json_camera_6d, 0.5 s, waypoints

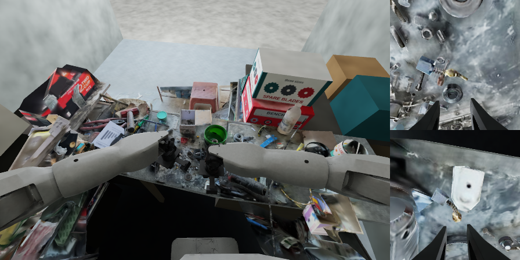R 71 210 746, 1 58 82, -100 -4 5, 21. L -115 164 780, 1 57 82, -51 71 -48, 31. Base. Head 0 55. Camera 767, -1 -57 -82
{"right": {"position": [0.071, 0.210, 0.746], "rotation": [-0.064, 0.816, -0.575, -0.998, -0.045, 0.047], "gripper": 0.021}, "left": {"position": [-0.115, 0.164, 0.780], "rotation": [0.859, 0.415, -0.300, -0.512, 0.709, -0.485], "gripper": 0.031}, "base": [0.000, 0.000, 0.000], "head": [0.000, 0.967]}

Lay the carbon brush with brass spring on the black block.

{"right": {"position": [0.070, 0.225, 0.762], "rotation": [-0.051, 0.815, -0.577, -0.999, -0.031, 0.045], "gripper": 0.021}, "left": {"position": [-0.115, 0.178, 0.803], "rotation": [0.858, 0.418, -0.300, -0.514, 0.702, -0.492], "gripper": 0.031}, "base": [0.000, 0.000, 0.000], "head": [0.000, 0.967]}
